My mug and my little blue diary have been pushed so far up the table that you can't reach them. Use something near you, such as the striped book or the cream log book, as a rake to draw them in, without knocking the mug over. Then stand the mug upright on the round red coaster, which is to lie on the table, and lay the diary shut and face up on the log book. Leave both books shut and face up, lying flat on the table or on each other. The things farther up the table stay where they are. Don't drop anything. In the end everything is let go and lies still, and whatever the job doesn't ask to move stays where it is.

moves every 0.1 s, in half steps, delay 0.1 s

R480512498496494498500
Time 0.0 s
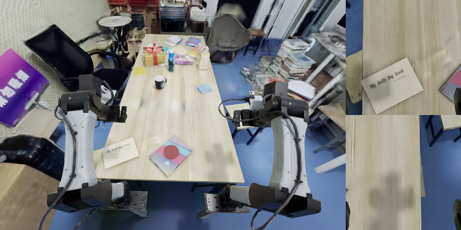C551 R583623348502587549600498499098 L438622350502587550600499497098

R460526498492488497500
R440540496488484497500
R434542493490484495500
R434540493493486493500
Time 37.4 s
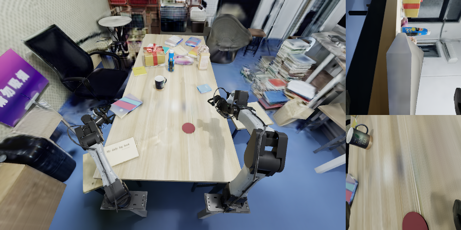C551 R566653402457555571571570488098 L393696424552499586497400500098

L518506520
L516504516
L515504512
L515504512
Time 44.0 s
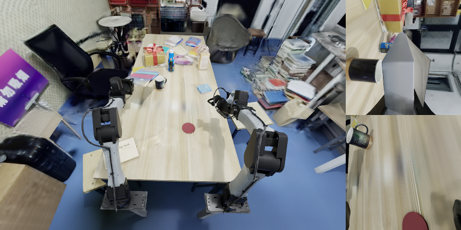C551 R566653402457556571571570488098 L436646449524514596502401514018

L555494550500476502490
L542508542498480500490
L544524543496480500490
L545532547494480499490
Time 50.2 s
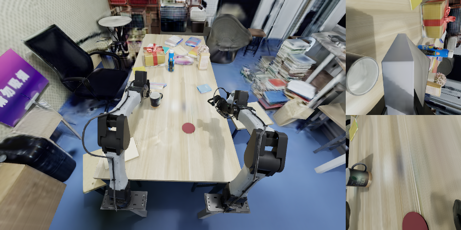C551 R566654403457556571571570488098 L460639430498549587504413549018

L496502478498502504490
L496508479496502504490
L496508479495502506490
L498500482
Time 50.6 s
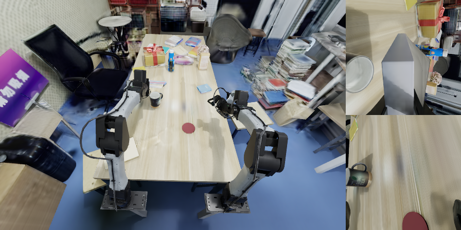C551 R566654403457556571571570488098 L460640429497550587504413550018

L497490486
L499484492
L498486496
hold
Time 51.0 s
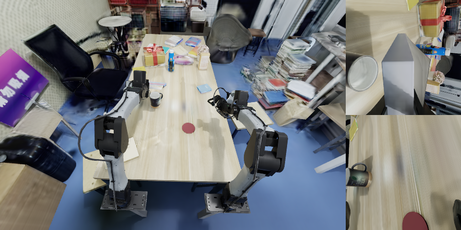C551 R566654403457556571571570488098 L460640427497550587506413550018

L500506500
L500508500
L500506502
L500506502
L500506502
L500506502
L500506502
L500506502
L500506502
R498502502502500502500 L504508498502508496490
R493502505503500506500 L509510495503516494490
R485504512504498517500 L516514486507530491490
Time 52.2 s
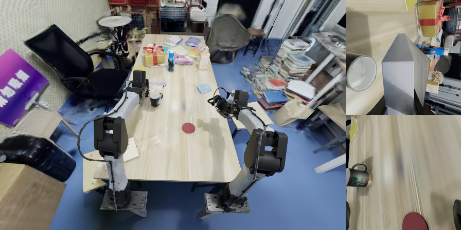C551 R567653403457554572571570489098 L460640427498549587506413549018

R476514514501496526500 L524504478511542487490
R471526511499492534500 L525492474516550486490
R465534506494490540500 L525486472518552484490
R462532502494488542500 L531488469518556484490
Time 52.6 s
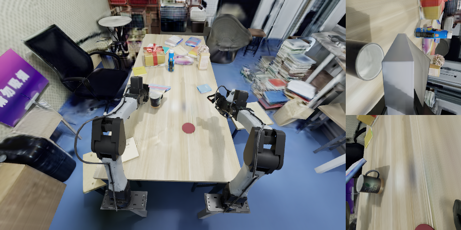C551 R564651408450543575562578497098 L463645424518544588510410543018

R462528498494486542500 L538494466516560484490
R461528492492484541500 L540500464514562483490
R461530488490482541500 L542500460516562482490
R462530482488480541500 L545502456516562482490
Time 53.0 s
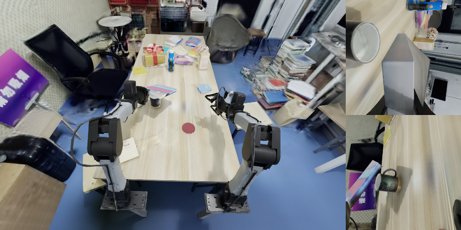C551 R560652410440531574549587503098 L465647421539537584512407535018

R462532478488478539500 L547510453514562481490
R461532472486476539500 L550522447512564483490
R463534468484474537500 L550532443510564483490
R464536462482472534500 L551550439506564483490
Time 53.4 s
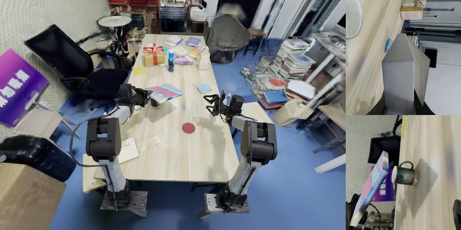C551 R555653409429519568533594508098 L471645416562523575512403520018

R464536456482470534500 L551566437502564482490
R465538450481470532500 L554580429500564484490
R465542446477468530500 L556584423500562484490
R474538457478476522500 L538566440495548487490
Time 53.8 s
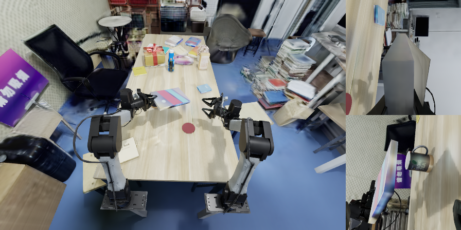C551 R551655405419508558517598511098 L479649408581512557509401508018

R478536456478476518500 L538564440491544487490
R480532456482476514500 L540560442495542487490
R480532456484476514500 L540566440491542487490
R485532466485482511500 L533568451483534490490
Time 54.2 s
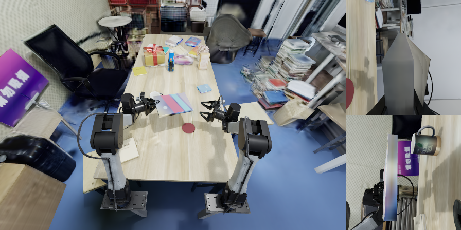C551 R548658400413503548508599509098 L483653402590504543506400497018

R487532469483484508500 L531564455479530492490
R489528469485486507500 L524556460483528492490
R489526469489486507500 L522554462485526492490
R491526473489488505500 L522558464481524494490
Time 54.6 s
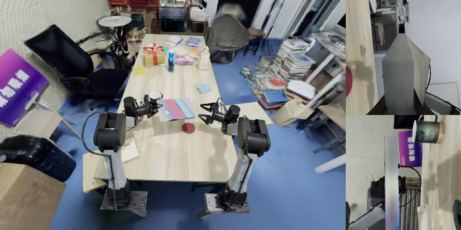C551 R546659396409501541504600507098 L487656397595500531502400493018

R493528475485488505500 L520558466478520496490
R492526477487490505500 L517554470480518496490
R492526477489490505500 L515552473482518496490
R492528477487492505500 L515554475482518496490
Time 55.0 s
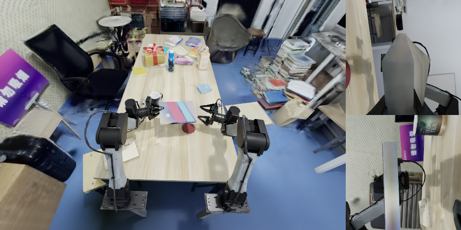C551 R545660394407500538502600505098 L489657394597499525500400493018

R494526479487492505500 L513556475480516496490
R496520483490494503500 L510552481478512498490
R497520488490496503500 L506548484476510500490
R497520490492498501500 L503546488478506500490
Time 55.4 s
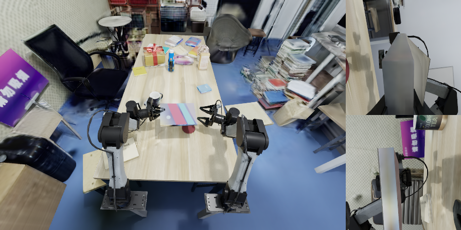C551 R545661392406499535501600504098 L491659392598497521499400492018

R499520490492498501500 L503542490482506500490
R499518490492498501500 L503542490482506500490
R499514494494498501500 L503540490484506500490
R498510496 L503536492486504499490
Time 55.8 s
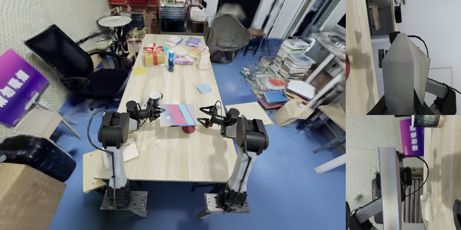C551 R544663392406500535500600501098 L491660392598498520499400496018

R498506498 L503526492490504499490
L502512496494502499490
hold
hold
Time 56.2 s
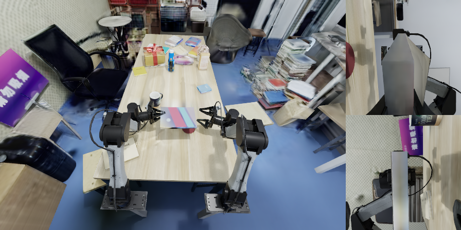C551 R544664391406500534500600499098 L491664391598499518499400501018

hold
hold
R479500494500494500500
R461500488500490500500
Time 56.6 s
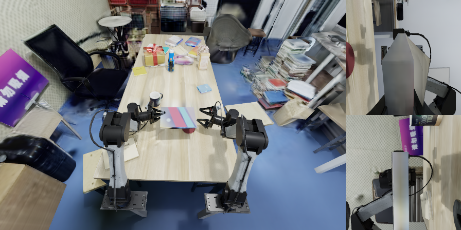C551 R544664391406500534500600500098 L491664391598499518499400501018

R451500485500488500500
R463500488500490500500
R471498491502492500500
R475498491502492500500
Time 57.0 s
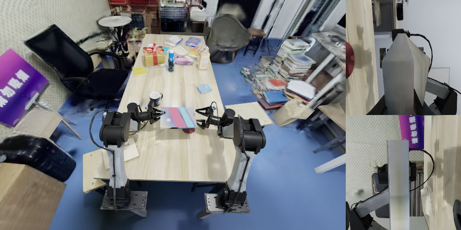C551 R538664389404500529500600500098 L491664391598499518498400501018

R471500491500492500500
R473500493498492500500
R477500494500494500500
R478500496
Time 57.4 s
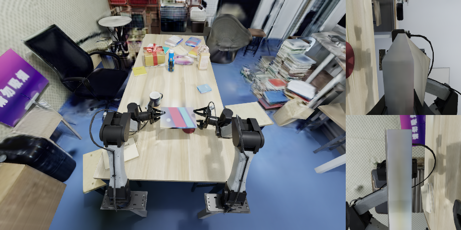C551 R535664388403500526500600500098 L491664391598499518498400501018

R478498496500494500500
R478500496
R486498499
R492498499
